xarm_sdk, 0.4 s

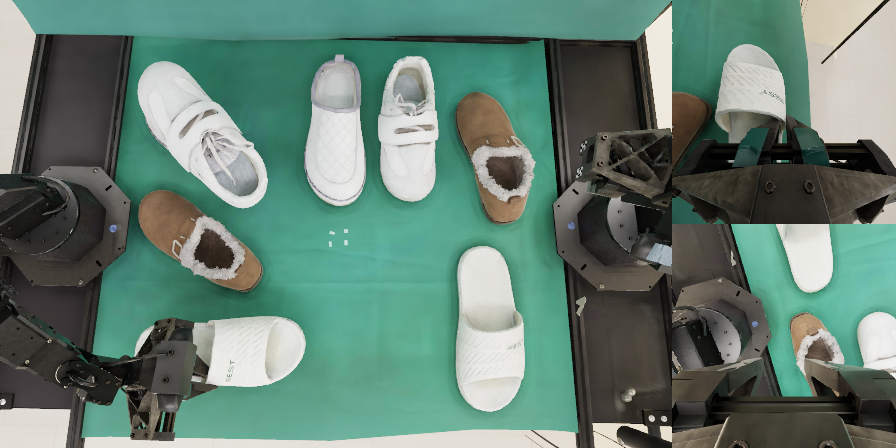R 1 -324 249, 1 1 -100, 25 97 1, 37. L -242 191 87, -21 -61 -76, -97 3 25, 6. Camera -149 10 767, 21 0 -98, 1 -100 0
right.set_servo_cartesian([1.4, -324.0, 249.5, 179.2, 0.1, 165.7])
right.set_gripper_position(460)
left.set_servo_cartesian([-242.0, 190.7, 87.5, 161.9, -36.5, -80.5])
left.set_gripper_position(74)

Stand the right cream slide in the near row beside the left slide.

right.set_servo_cartesian([1.4, -323.9, 249.5, 179.1, 0.1, 165.8])
right.set_gripper_position(472)
left.set_servo_cartesian([-239.6, 179.4, 91.2, 166.7, -38.0, -84.0])
left.set_gripper_position(0)
